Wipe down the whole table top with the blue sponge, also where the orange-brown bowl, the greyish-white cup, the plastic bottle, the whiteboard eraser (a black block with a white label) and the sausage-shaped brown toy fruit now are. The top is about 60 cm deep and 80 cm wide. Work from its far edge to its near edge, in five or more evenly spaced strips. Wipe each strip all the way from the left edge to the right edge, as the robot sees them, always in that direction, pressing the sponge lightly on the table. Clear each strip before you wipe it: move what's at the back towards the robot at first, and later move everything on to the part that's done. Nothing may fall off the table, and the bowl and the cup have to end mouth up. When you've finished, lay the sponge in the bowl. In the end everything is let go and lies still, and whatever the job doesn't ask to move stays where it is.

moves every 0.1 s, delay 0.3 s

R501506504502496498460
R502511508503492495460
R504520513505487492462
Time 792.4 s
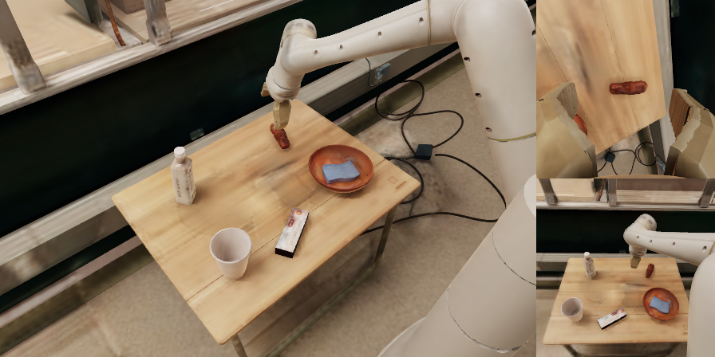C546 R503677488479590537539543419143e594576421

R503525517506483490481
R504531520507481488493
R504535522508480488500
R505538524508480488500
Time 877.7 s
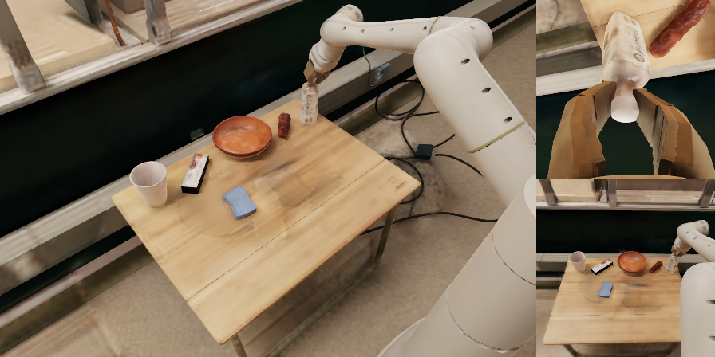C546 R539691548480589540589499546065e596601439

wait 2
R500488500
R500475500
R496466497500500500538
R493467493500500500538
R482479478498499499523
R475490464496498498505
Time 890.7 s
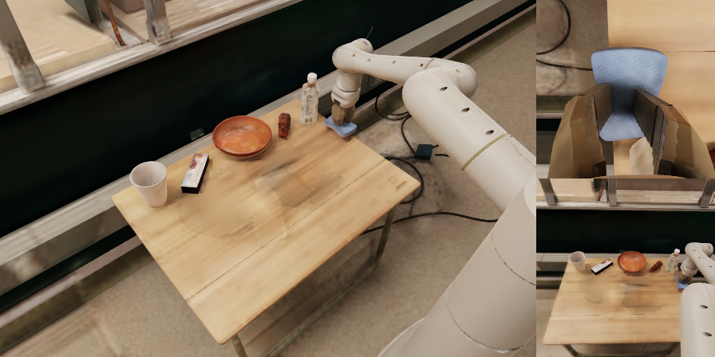C546 R567728533499600500576500565064e601631449

hold
hold
hold
R491500490
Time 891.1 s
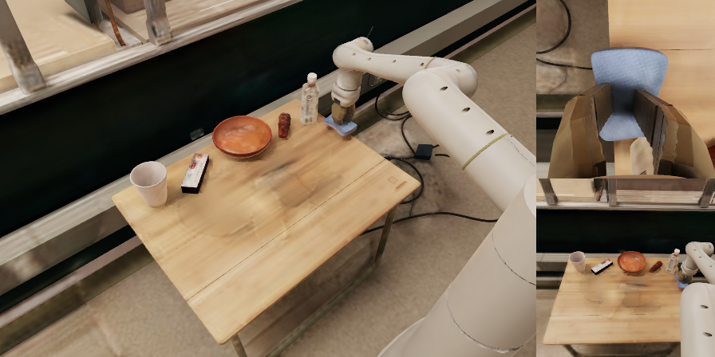C546 R567727534499600500576500565064e601630449

R483500480
R468497468
R458496460
R451496453
R451495451
R450495449
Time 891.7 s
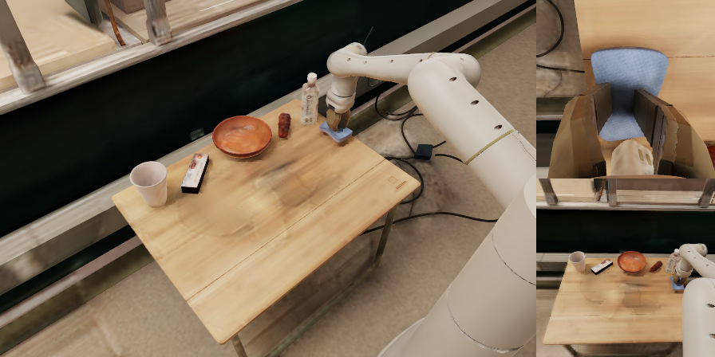C546 R560728524500600500577500564064e600621446

R450496449
R449497449
R449497449
R449497449
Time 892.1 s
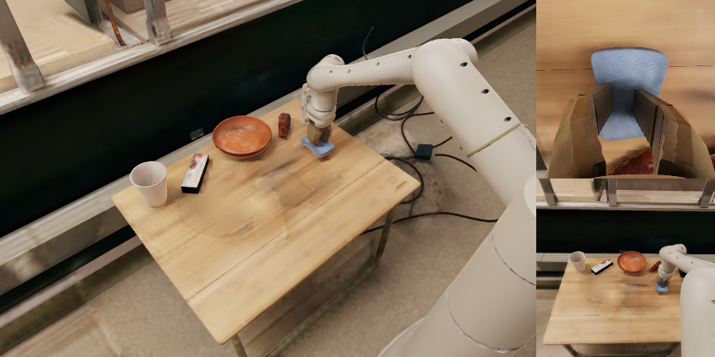C546 R542728504500600500577500564064e594610442

R449498449
R450499448
R450499447
R450498447
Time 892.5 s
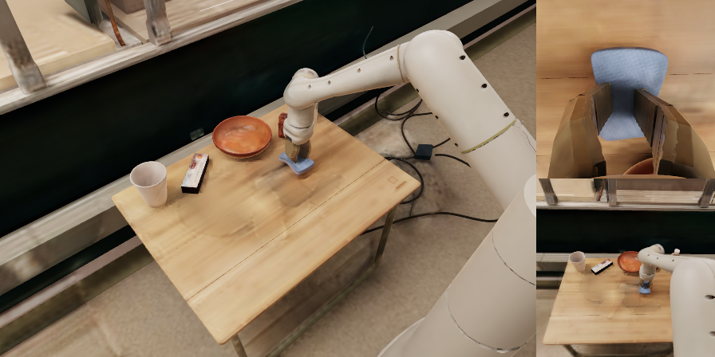C546 R523727484499600500577500563064e585603438

R450498447
R450499447
R450500447
R450500446
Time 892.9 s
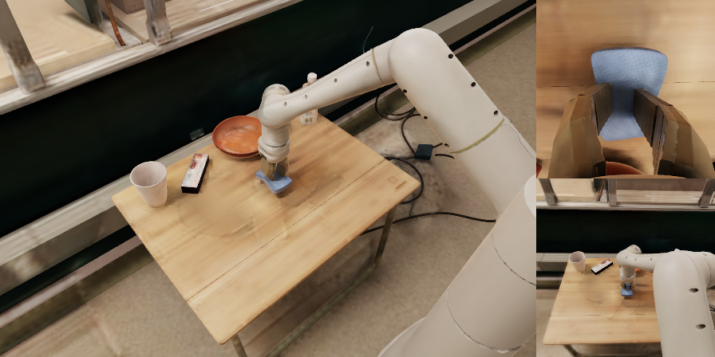C546 R504727464499600500577500563064e573601433

R451499446
R451499446
R451499446
R451501445
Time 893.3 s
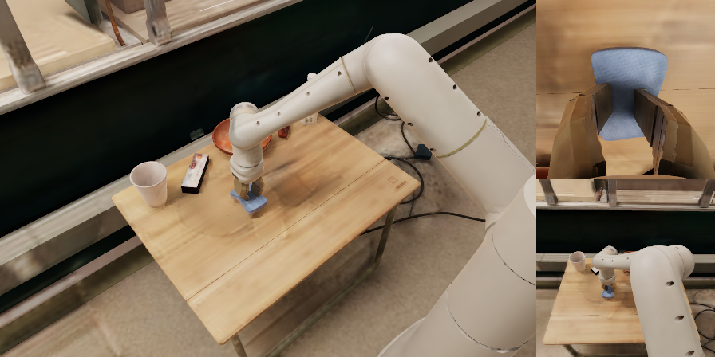C546 R483727441500600500577500564064e557601426

R452502445
R452502445
R452502446
R454503447
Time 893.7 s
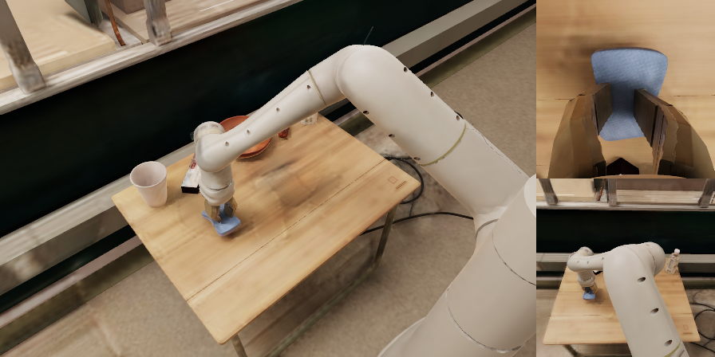C546 R466727423499600500577500564064e543603418

R455504447
R462509454
R469513461
R484518478
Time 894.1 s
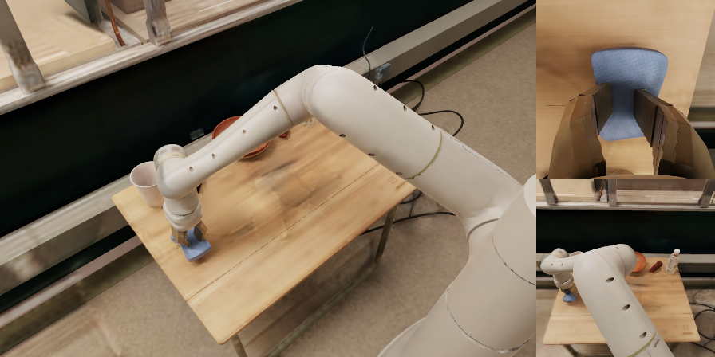C546 R447726403499600500577501564064e528607408

R493520489
R499513497
R499505497
R499501498
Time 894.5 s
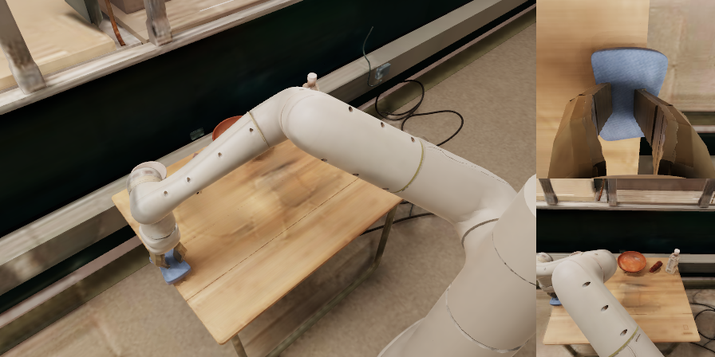C546 R437731391499600500576501565064e518613400

R499501498
R499501499
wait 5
R500503500
R500506500
R509505507
